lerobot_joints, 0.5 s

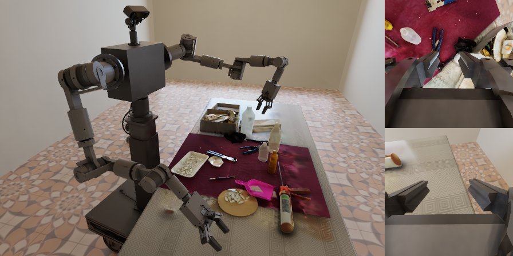R joints 107 -84 -65 -80 12 52 -9, 744 -455 131, 74 -1 -67, 2 -100 3, 74. L joints 17 57 -43 -37 -71 110 103, 651 522 290, -28 -6 -96, -84 50 22, 39. Torso joints 88. Base. Camera 924 -1080 910, -40 81 -44, 90 44 0
{"right_j1.pos": 106.9, "right_j2.pos": -83.7, "right_j3.pos": -65.3, "right_j4.pos": -80.4, "right_j5.pos": 12.2, "right_j6.pos": 51.8, "right_j7.pos": -9.2, "right_grip.pos": 100, "left_j1.pos": 16.8, "left_j2.pos": 57.1, "left_j3.pos": -42.5, "left_j4.pos": -36.8, "left_j5.pos": -71.0, "left_j6.pos": 109.7, "left_j7.pos": 102.6, "left_grip.pos": 53, "t1.pos": 88.0, "forward.pos": 0.0, "left.pos": 0.0, "turn_left.pos": 0.0}

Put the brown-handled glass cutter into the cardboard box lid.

{"right_j1.pos": 107.0, "right_j2.pos": -83.7, "right_j3.pos": -65.3, "right_j4.pos": -80.4, "right_j5.pos": 12.2, "right_j6.pos": 51.8, "right_j7.pos": -9.2, "right_grip.pos": 100, "left_j1.pos": 16.9, "left_j2.pos": 78.6, "left_j3.pos": -14.9, "left_j4.pos": -33.5, "left_j5.pos": -87.1, "left_j6.pos": 86.0, "left_j7.pos": 97.7, "left_grip.pos": 54, "t1.pos": 88.0, "forward.pos": 0.0, "left.pos": 0.0, "turn_left.pos": 0.0}
